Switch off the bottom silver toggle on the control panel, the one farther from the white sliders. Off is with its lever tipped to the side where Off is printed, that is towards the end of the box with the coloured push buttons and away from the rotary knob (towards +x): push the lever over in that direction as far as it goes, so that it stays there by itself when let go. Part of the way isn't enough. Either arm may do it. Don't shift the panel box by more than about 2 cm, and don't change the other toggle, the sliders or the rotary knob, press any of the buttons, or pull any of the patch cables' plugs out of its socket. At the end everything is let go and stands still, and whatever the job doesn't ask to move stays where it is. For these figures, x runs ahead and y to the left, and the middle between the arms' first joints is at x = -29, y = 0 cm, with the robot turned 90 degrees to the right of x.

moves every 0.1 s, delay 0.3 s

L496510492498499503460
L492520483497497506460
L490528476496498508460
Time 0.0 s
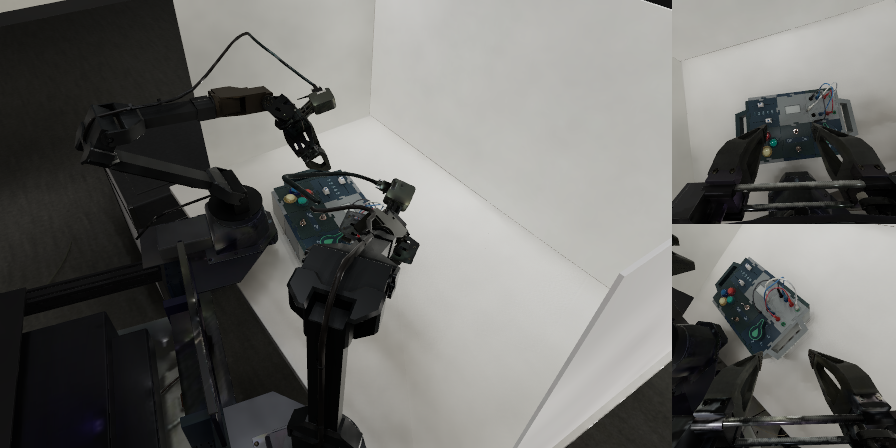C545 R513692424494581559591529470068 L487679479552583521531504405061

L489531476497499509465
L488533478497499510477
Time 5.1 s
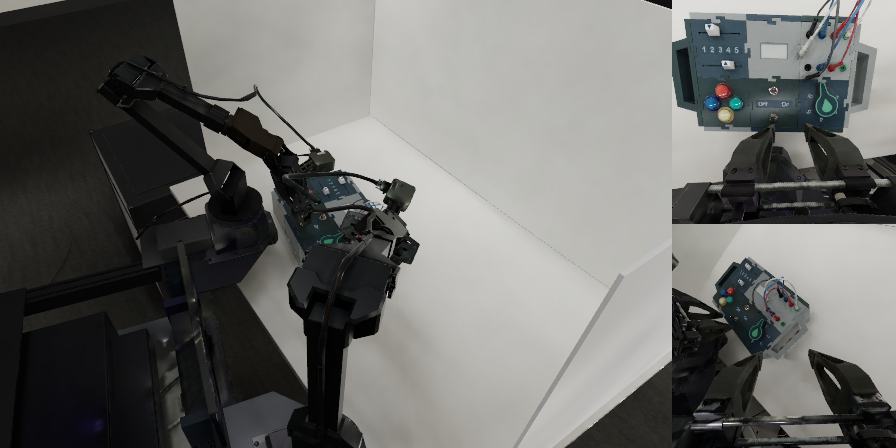C545 R513692424494581559591529469068 L477703458524596513542502409057

L505494499
L504495499
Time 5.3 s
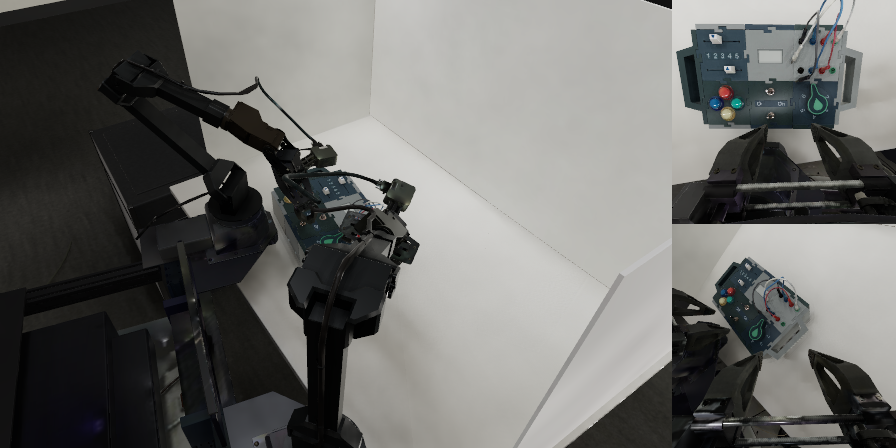C545 R513692424494581559591529469068 L477701458524596513541502409067

L504495498
L504496498
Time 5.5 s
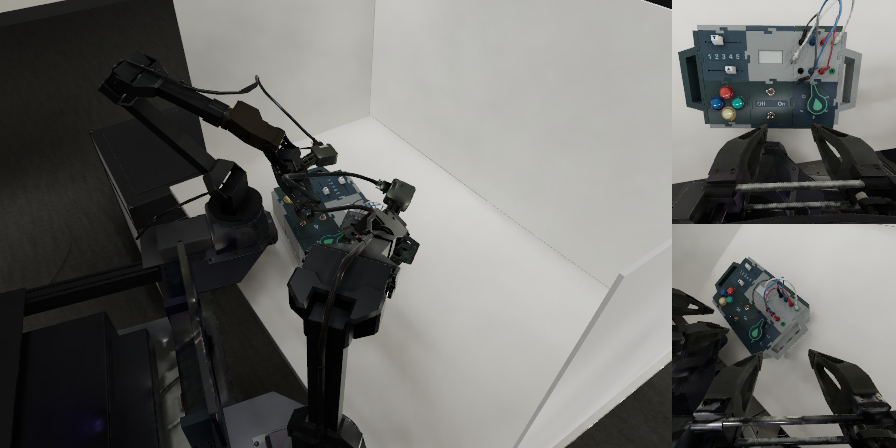C545 R513692424494581559591529469068 L477700458524596513541502409067

L502497499
hold
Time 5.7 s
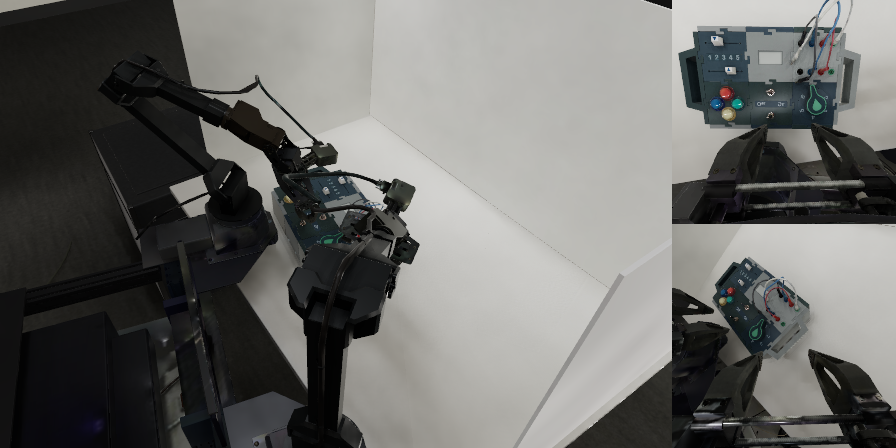C545 R513692424494581559591529469068 L478700457525596513541501409067

hold
hold
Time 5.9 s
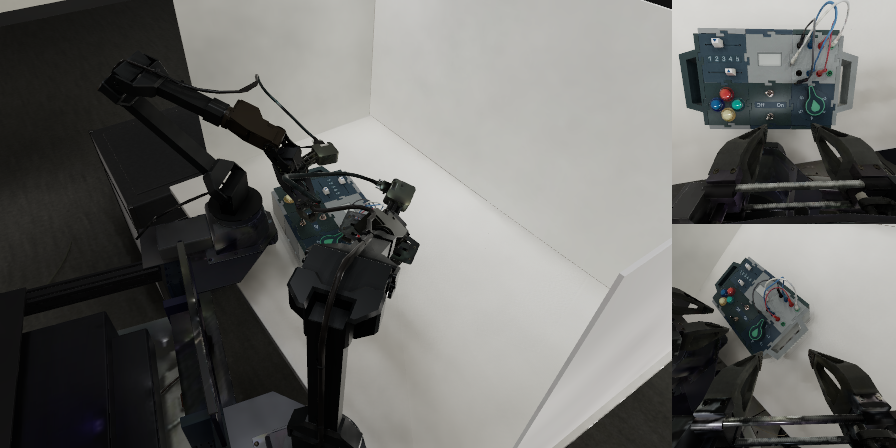C545 R513692424494581559591529469068 L478699457525596513541501409067

hold
hold
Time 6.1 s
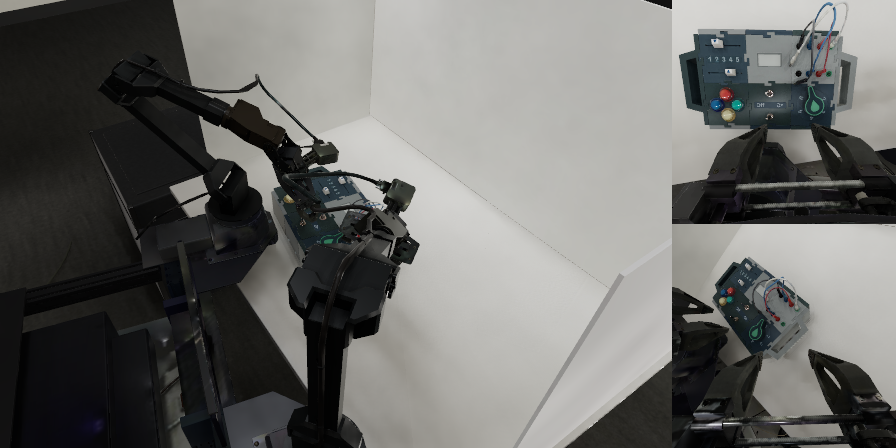C545 R513692424494581559591529469068 L478699457525596513541501409067

hold
hold
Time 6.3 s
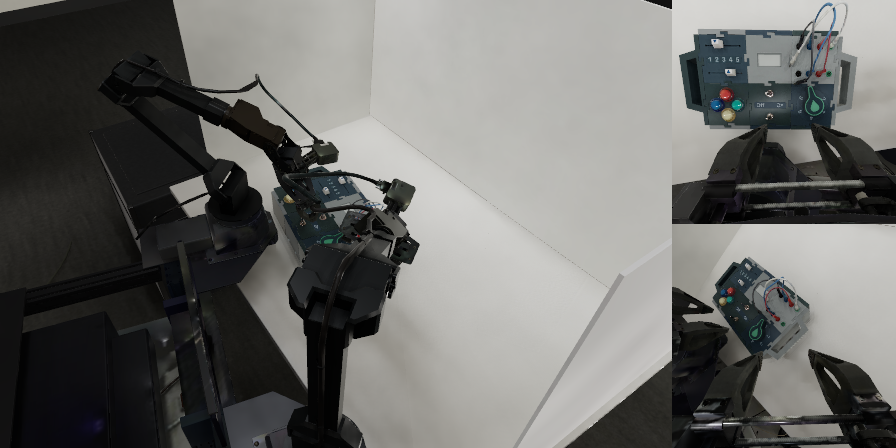C545 R513692424494581559591529469068 L478699457525596513541501409067

hold
hold
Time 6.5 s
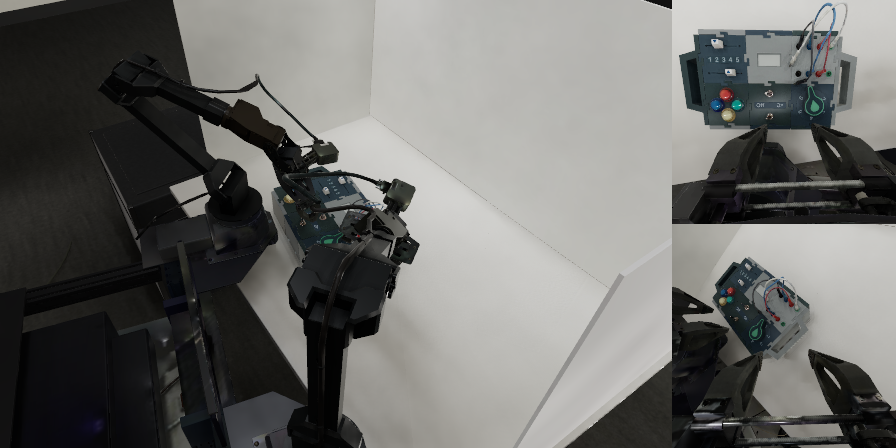C545 R513692424494581559591529469068 L478699457525596513541501409067

hold
hold
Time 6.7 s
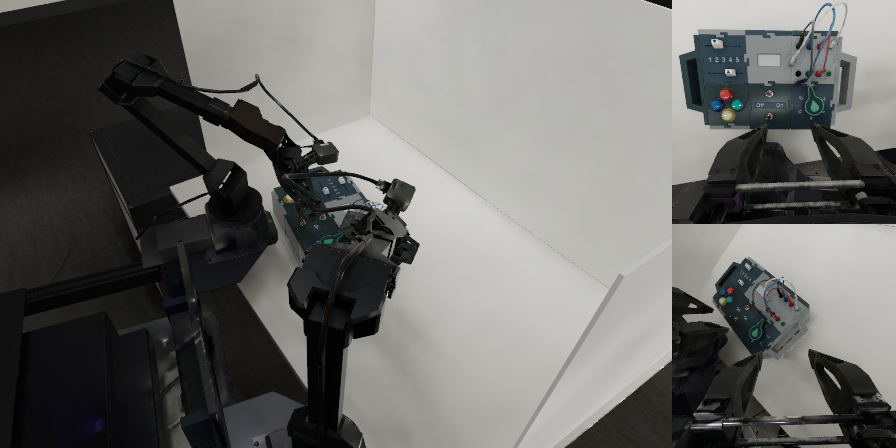C545 R513692424494581559591529469068 L478699457525596513541501409067

hold
hold
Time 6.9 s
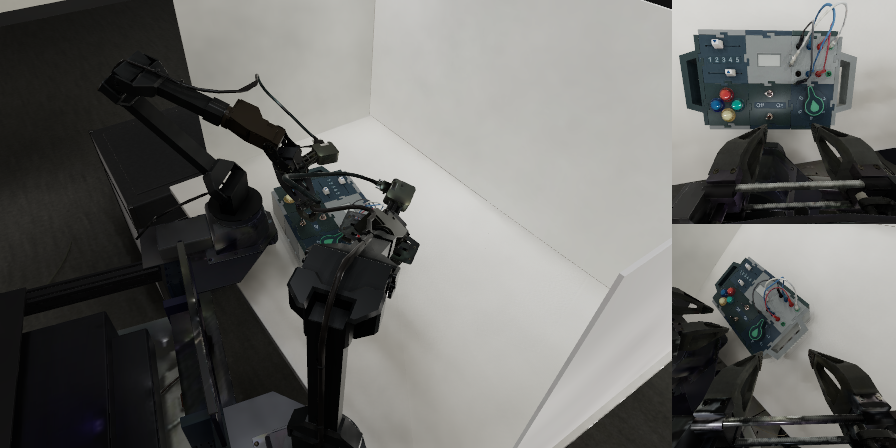C545 R513692424494581559591529469068 L478699457525596513541501409067

done
